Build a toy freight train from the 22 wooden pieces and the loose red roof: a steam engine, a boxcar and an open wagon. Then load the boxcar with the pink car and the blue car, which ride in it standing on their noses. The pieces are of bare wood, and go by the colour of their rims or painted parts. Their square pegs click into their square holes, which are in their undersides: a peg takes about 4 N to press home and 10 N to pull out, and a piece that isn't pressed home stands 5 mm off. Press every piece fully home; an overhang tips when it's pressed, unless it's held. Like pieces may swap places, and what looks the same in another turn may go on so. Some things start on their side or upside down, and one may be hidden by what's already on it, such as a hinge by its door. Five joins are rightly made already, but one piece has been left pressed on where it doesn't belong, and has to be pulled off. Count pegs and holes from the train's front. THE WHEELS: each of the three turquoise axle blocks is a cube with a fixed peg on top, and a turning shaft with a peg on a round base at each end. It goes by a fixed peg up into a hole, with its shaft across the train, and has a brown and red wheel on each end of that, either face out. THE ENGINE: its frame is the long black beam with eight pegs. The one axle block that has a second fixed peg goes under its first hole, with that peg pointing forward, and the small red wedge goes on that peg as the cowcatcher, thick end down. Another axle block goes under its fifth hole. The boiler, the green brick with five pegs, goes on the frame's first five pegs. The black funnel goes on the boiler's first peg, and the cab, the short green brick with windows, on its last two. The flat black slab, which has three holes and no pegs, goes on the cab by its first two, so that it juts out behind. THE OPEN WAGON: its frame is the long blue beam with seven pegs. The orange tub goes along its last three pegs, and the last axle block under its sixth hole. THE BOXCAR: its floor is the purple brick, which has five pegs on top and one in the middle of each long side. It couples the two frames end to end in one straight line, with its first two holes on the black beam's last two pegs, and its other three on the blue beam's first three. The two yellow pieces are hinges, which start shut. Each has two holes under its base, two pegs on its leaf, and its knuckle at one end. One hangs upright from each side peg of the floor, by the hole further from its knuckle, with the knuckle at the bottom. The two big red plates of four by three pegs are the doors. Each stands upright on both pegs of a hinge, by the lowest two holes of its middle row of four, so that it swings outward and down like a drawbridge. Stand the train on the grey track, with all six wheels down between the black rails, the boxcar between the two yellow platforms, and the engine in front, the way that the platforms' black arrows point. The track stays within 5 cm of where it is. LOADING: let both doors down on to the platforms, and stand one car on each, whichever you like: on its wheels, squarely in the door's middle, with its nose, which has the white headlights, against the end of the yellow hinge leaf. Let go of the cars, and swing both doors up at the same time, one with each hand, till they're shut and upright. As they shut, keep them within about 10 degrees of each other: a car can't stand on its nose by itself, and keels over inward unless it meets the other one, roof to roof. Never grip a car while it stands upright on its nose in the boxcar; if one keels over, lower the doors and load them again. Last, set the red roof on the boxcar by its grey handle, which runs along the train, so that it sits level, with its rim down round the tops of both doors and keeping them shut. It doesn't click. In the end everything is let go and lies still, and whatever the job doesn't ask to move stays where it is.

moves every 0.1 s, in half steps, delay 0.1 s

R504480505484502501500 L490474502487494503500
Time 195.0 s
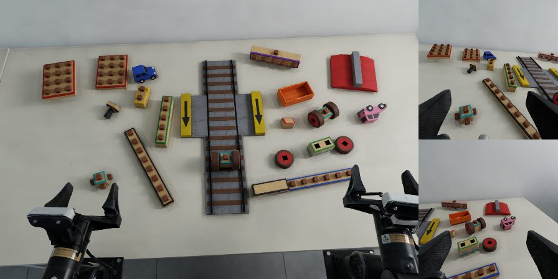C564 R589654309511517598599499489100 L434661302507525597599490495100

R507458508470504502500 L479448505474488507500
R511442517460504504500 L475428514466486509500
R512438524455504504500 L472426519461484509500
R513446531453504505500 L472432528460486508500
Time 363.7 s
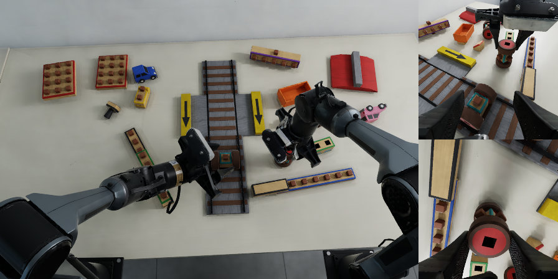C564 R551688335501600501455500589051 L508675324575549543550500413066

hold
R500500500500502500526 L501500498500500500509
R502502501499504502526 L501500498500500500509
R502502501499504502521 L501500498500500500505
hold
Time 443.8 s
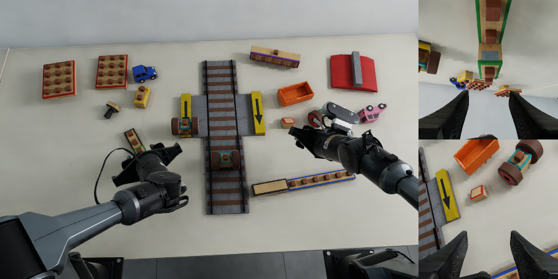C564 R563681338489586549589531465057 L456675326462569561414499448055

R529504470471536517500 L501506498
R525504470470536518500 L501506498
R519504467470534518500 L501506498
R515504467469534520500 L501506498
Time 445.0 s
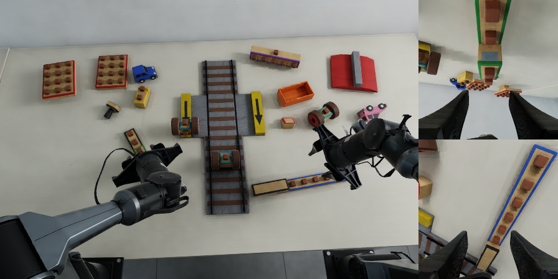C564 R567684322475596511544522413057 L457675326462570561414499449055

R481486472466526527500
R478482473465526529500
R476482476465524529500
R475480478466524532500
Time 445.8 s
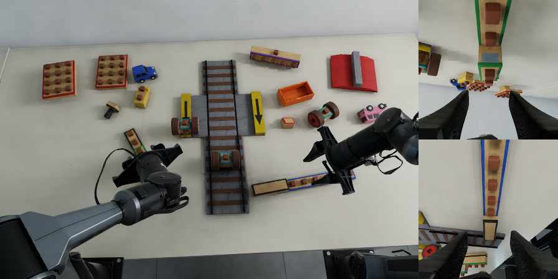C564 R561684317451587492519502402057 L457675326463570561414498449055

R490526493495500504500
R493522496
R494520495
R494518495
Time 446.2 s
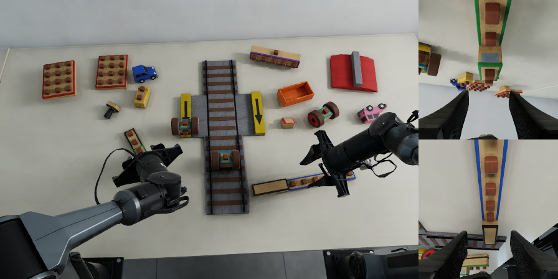C564 R560687317451587492518501402057 L457675326463570561414498449055

R492518494
R492518494
R495512493
R497508494
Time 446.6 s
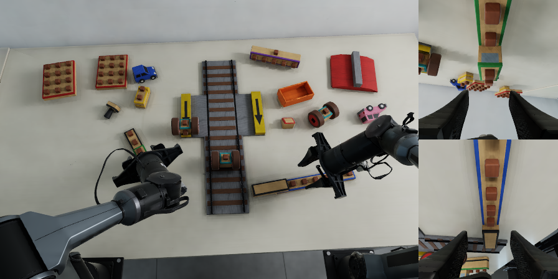C564 R559690317451587492518501402057 L457675326463570561414498449055

R497504494
R497502494
R497502494
R497502494
R497502494
R497500494
R497500494
R497500494
R497500494
R497500494
R497500494
R498500495
R498500495
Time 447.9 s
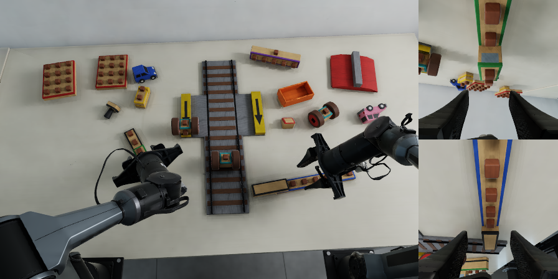C564 R559691316450586491519501402057 L457675326463570561414498449055

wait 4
R496516498
R493530496
R494538499
R497528505
R498524508
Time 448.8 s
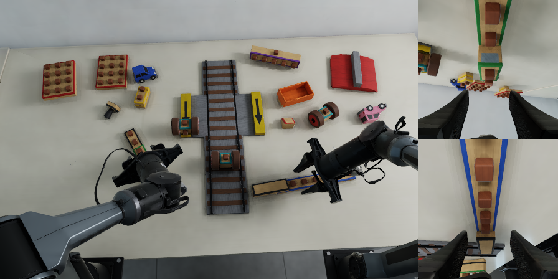C564 R558695315449586489520499402057 L457675326463570561414498449055

R498522508
R499522506
R500520504
R499520506
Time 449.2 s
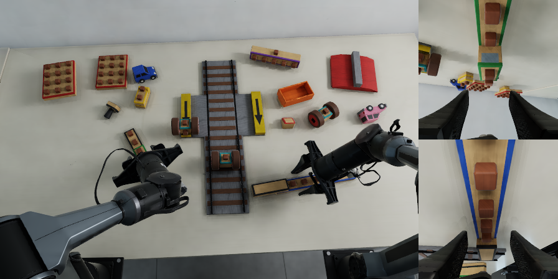C564 R557698315449586490520500402057 L457675326463570561414498449055

R499520506
R499518506
R502512505
R503508506
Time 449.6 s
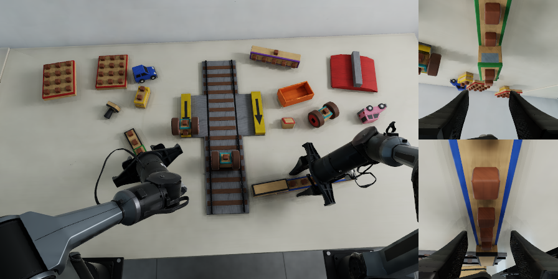C564 R556701315449586490520500402057 L457675326463570561414498449055

R503504506
R503504506
R503504506
R503504506
R504504505
R504502505
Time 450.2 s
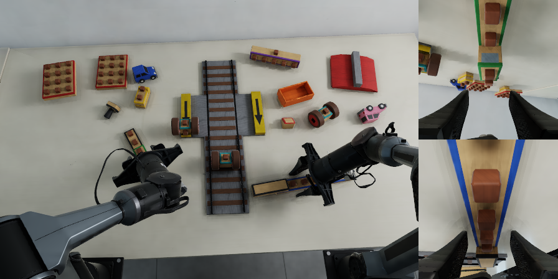C564 R556701315450586490520500402057 L457675326463570561414498449055

R503502504
R503502504
R503502504
R503502504
R503502504
hold
R502500501501500498460
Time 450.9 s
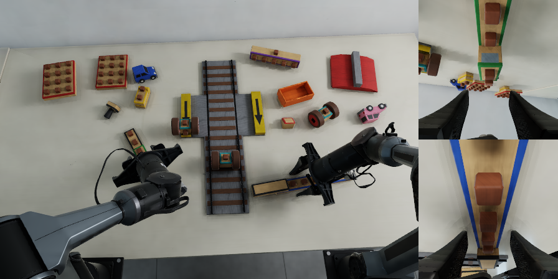C564 R557701315450586491519501402057 L457675326463570561414498449055

R500500500500500500460
R500500500500500500460
R500500500500500500470
R500500500500500500470
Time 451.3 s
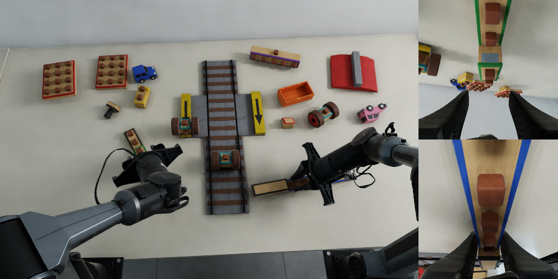C564 R557701315450586491519501402031 L457675326463570561414498449055

R500500500500500500470
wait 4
L514488498503494486500
L529474497506486471500
L545466496508480459500
L554462496509476453500
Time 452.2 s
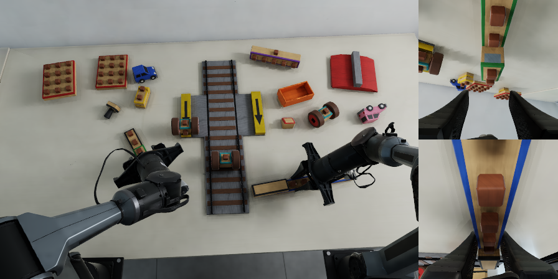C564 R557701315450586491519501402031 L460673326467573560418509443055

L559466494505476451500
L562468494502476452500
L567470492500476453500
L572470492500474453500
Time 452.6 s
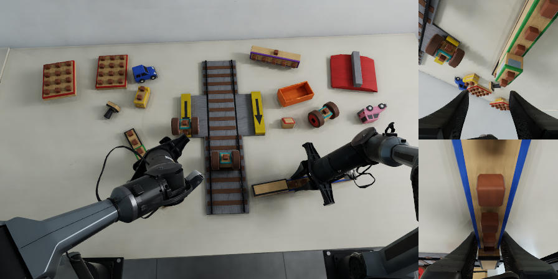C564 R557701315450586491519501402031 L468670325476579557429525435055

L575470489498474452500
L576474488495474453500
L577478486492474455500
L580480485489474456500
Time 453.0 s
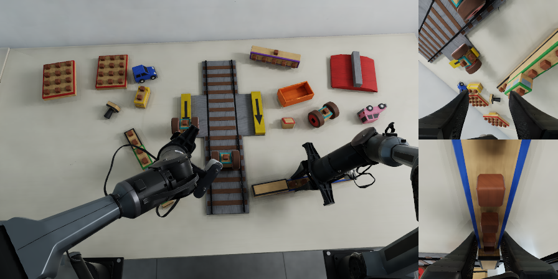C564 R557701315450586491519501402031 L480666324489584553446540426055

L584484485486474457500
L586486481484472456500
L590488479481472459500
L592490478478472459500
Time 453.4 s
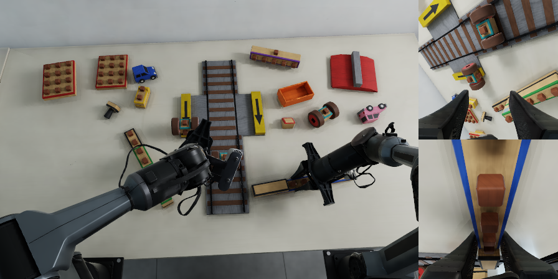C564 R557701315450586491519501402031 L493664322501589545466543416055

L594496479476474463500
L595500477475474465500
L568500481482480475500
L566504480481480476500
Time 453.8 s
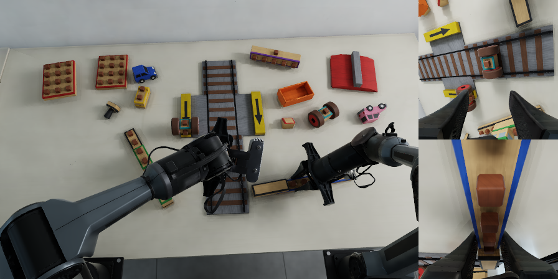C564 R557701315450586491519501402031 L507665319512593535485536408055

L574506479478478477500
L566504482480482478500
L569510479477480479500
L576516479474480480500
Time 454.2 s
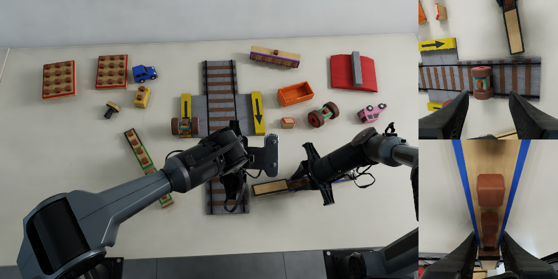C564 R557701315450586491519501402031 L517668317518595526497527404055

L571516480478482482500
L570524478476482485500
L571530476473480486500
L570528478475480487500
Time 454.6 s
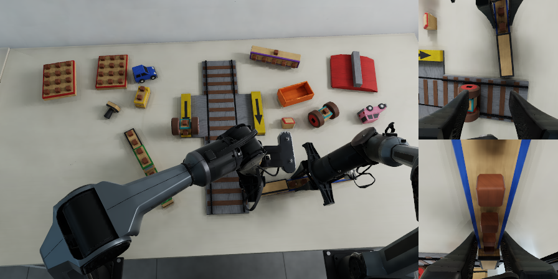C564 R557701315450586491519501402031 L528673315523596516508515401055

L558532478479482489500
L545532483481486493500
L536528487485490494500
L534522491489492494500
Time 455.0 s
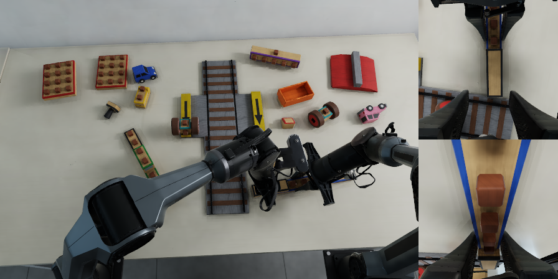C564 R557701315450586491519501402031 L535682312524597506516503401055

L529512492492492494500
L523508494497494494500
L520504497499496493500
L519504498499498493500
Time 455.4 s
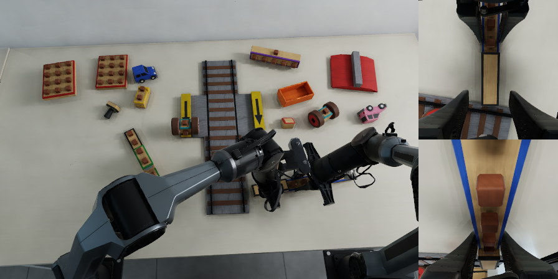C564 R557701315450586491519501402031 L536685312524597505517500402055

L517506498499498493500
L513508496
L513510497
L513504497
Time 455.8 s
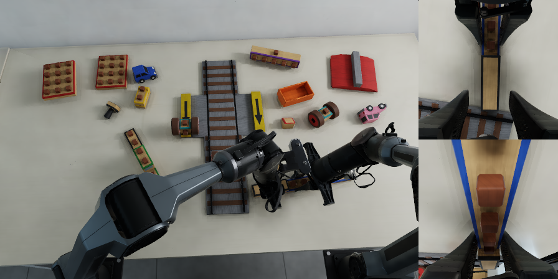C564 R557701315450586491519501402031 L537687312524597504518500402055

L513498497
L511494497
L511492497
L511492497
L511492497
L511492497
L511492497
L509492496
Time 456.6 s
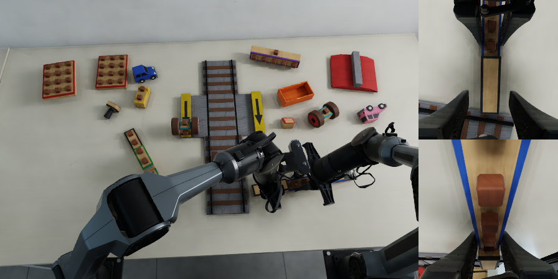C564 R557701315450586491519501402031 L538688312525597504519500402055

L506494497
L504494500
L502494501
L502494501
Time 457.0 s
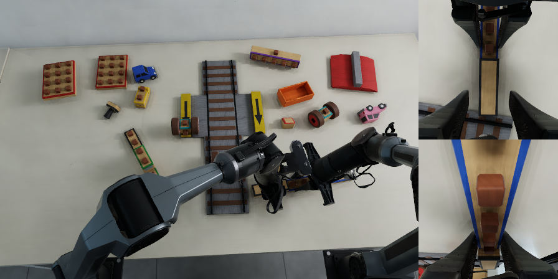C564 R557701315450586491519501402031 L538688312526597504518499402055

L502494501
L502494501
L502494501
L502494501
L502496501
L502496501
L502496501
L502496501
L502510501
L504524502503500499500
L504524502
L503532499
L501536498
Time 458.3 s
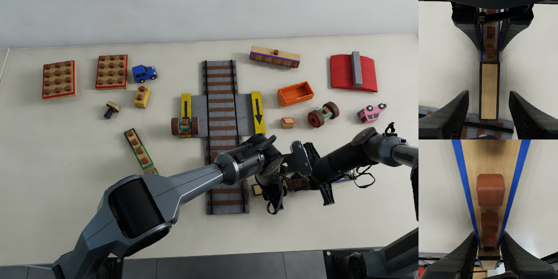C564 R557701315450586491519501402031 L539690312528596506519500402055

L499538497
L498530499
L498526499
L498524499
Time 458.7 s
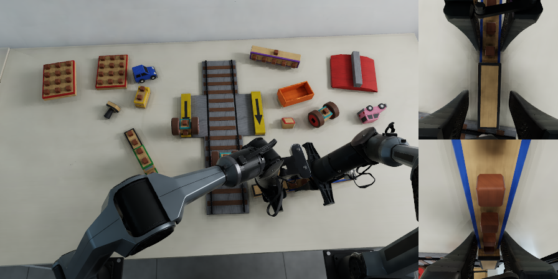C564 R557701315450586491519501402031 L540694312527596506519501402055

L499526497
L499528497
L497530496
L497524496
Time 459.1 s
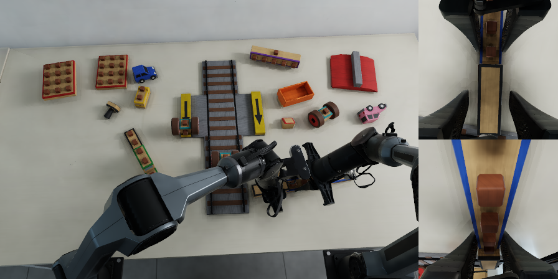C564 R557701315450586491519501402031 L540697312527596506519501402055

L497516496
L497512496
L496510498
L496510498
L496510498
L496510498
L496510498
L496508498
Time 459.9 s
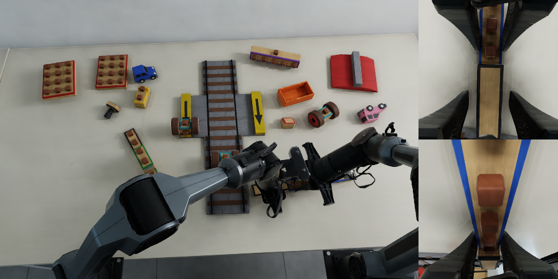C564 R557701315450586491519501402031 L540698312527596506519500402055

L496506498
L498504499
hold
hold
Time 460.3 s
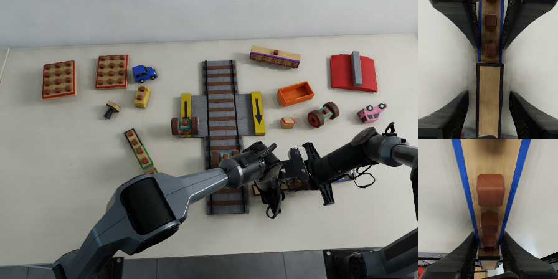C564 R557701315450586491519501402031 L540698312526596505519500402055

hold
L500500500500500500460
L500500500501500498460
L501500498501500498460
L500500500500500500470
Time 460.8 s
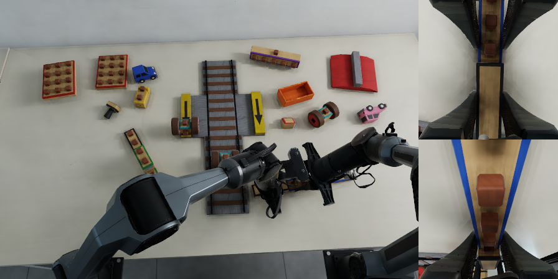C564 R557701315450586491519501402031 L540699312527596505519500402031

L500500500500500500470
L501500498500500500470
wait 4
R508512497498500495490
R516526495498500490490
R516526495498500490490 L507486504503500495490
R514522494497500492490 L516472508505500491490
R521532490499498488490 L528448515509500482490
R526542489498498486490 L541422521513498475490
R531550487498498483490 L552398527517498468490
R532550490498498481490 L553396528517498466490
R533546492500498482490 L560378531519498463490
R532544494500498482490 L568358535523498456490
R532544494500498482490 L568360535522498457490
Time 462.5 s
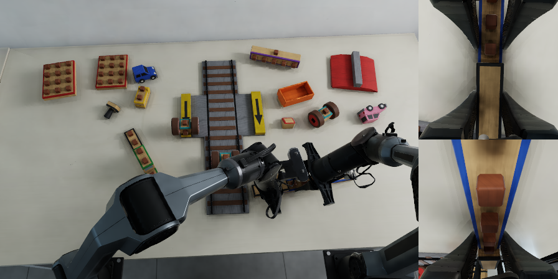C564 R557701315450586491519501402031 L540698312527596506519501402031

R532544494500498482490 L566364534522498457490
R532544494500498482490 L566378534521496459490
R532544494500498482490 L531438518510498480490
R522530496502498488490 L496498500499500502490
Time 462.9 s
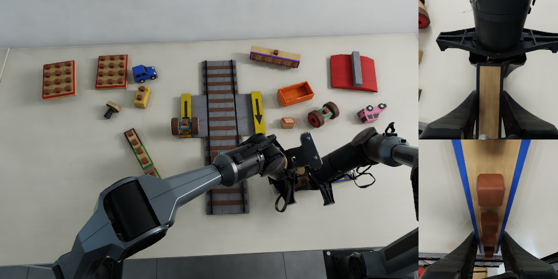C564 R557701315450586491519501402031 L548682316543589514520506402031

R513518500502500492490 L483518494494500511490
R514520498502500492490 L485516494495500509490
R510514498498500495490 L476528490493500514490
R504508497499500497490 L474532489494500517490
